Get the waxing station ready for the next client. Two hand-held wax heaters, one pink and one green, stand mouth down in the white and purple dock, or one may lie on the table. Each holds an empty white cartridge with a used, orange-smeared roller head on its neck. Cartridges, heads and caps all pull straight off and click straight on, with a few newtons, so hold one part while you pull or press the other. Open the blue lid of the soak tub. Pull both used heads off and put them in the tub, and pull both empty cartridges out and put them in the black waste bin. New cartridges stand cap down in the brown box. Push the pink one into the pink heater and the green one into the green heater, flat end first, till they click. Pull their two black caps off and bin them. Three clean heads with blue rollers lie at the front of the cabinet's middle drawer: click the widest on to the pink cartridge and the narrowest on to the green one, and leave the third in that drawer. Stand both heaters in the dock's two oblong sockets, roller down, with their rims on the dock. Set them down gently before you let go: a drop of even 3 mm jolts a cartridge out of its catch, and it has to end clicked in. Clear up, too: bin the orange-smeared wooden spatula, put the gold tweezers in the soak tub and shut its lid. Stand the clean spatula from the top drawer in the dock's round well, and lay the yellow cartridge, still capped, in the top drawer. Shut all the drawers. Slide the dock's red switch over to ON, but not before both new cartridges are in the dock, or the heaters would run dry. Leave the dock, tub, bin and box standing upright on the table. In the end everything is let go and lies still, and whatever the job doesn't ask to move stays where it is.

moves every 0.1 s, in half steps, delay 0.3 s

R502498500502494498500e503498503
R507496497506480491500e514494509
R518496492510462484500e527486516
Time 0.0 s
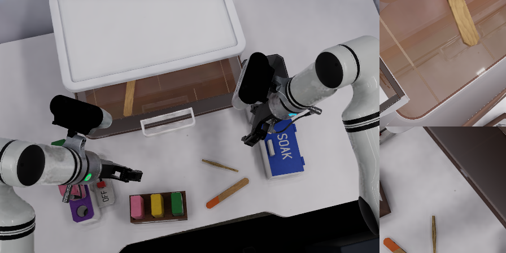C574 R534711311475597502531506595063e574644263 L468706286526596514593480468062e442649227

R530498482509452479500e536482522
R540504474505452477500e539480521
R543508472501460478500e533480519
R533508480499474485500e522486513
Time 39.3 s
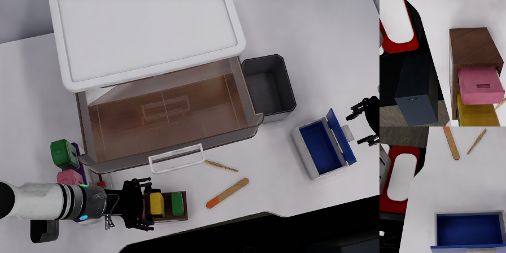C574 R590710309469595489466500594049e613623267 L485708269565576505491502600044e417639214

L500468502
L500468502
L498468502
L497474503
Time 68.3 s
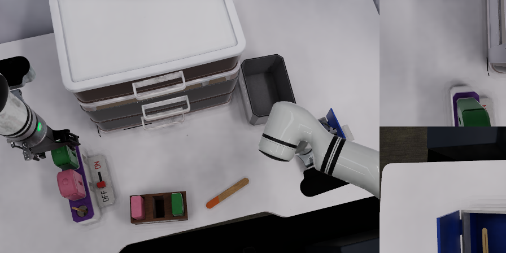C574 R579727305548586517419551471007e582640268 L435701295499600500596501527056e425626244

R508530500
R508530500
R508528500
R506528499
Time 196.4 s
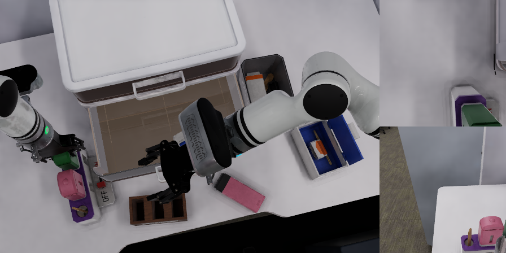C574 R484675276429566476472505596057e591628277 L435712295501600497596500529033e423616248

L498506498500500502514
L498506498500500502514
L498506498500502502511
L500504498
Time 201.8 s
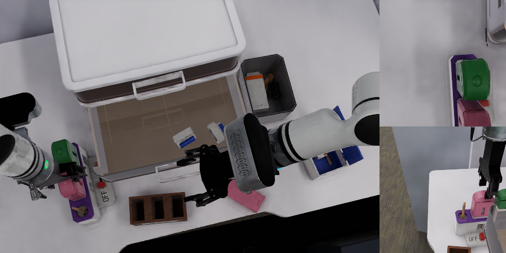C574 R499678276430570486480500598058e606627270 L440701280500600500596500529045e410613236

L500512500
L500524500
L501526496
L501528496
L500530498
L499534496
L501534496
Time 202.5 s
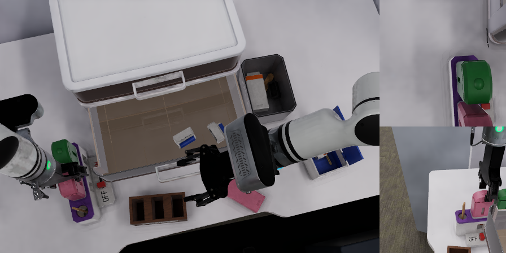C574 R499678276430570486480500598058e606627270 L440704280500600500596500529045e411614236

L501534496
L501532496
L499520494
L501510494500500502460
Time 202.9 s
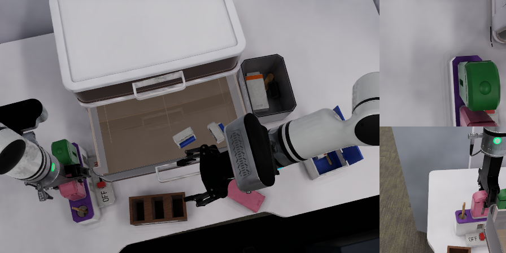C574 R499678276430570486480500598058e606627270 L439710280500600500596500529045e412617236

L500504498500500502460
L503504497500500500468
L503504497500500500468
L503504497500500500468
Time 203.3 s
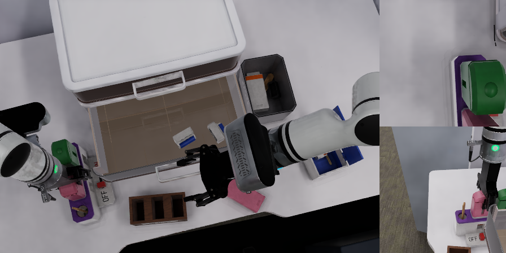C574 R499678276430570486480500598058e606627270 L439713280499600500596501530033e412619236

L501492496
L501480496
L498470500
L500468500
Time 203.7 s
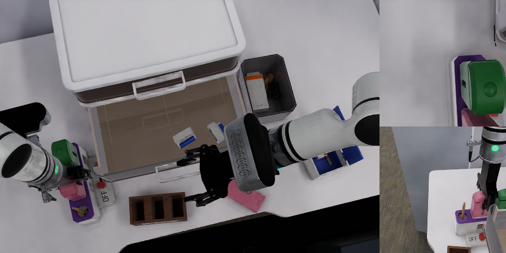C574 R499678276430570486480500598058e606627270 L439713280499600501596501529033e412619236

L500468500
L498468500
L498480502
L500480502
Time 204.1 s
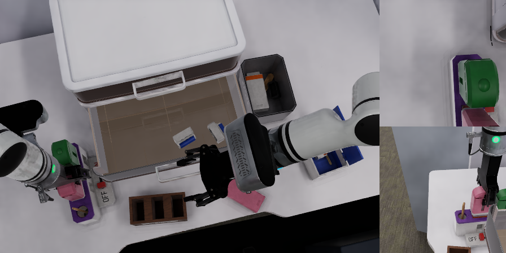C574 R499678276430570486480500598058e606627270 L440708280499600500596501530033e411616236

L500474502
L500468502
L498468502
L499468504
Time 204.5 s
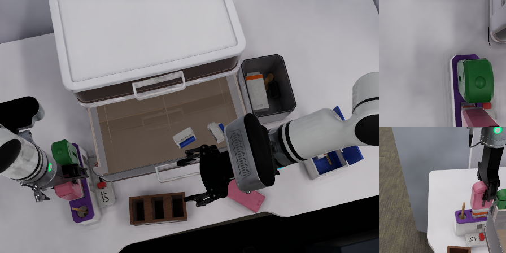C574 R499678276430570486480500598058e606627270 L440704279499600500596501530033e410614236

L497468503
L499480504
L497492503
L500496502
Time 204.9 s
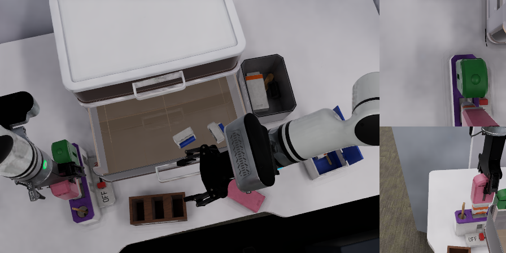C574 R499678276430570486480500598058e606627270 L440698279499600500596501530033e409611236

L500496502
L499496504
L499496504
hold
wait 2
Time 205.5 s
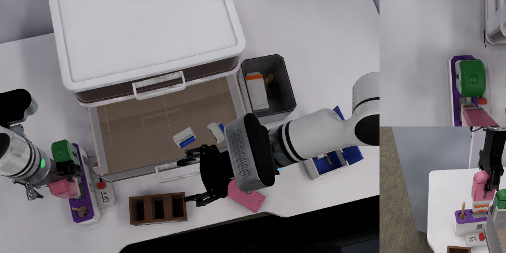C574 R499678276430570486480500598058e606627270 L440696279499600500596501529033e409610236

hold
L505486495499500496490e493496492
L516452483501500486490e479484475
L524416464503502476490e463470453
L519398449505506477490e457462442
L511406447503508484490e465464445
L503440460502508492490e479474465
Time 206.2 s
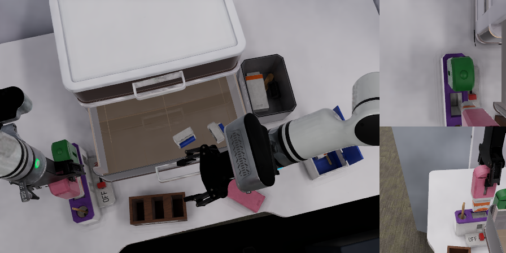C574 R499678276430570486480500598058e606627270 L443688278507600501595493529033e407607234

L500478480e491490484
L499498494
hold
hold
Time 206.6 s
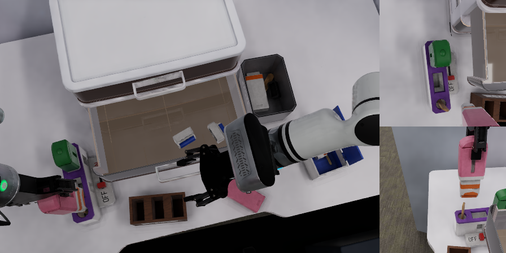C574 R499678276430570486480500598058e606627270 L445672269517599504596483523033e401601225

hold
L524508495500502490490e500514492
L582516491502508464490e501546478
L641514493506510434490e505582458
L658494507513502421490e512598443
L628472523518492428490e517588440
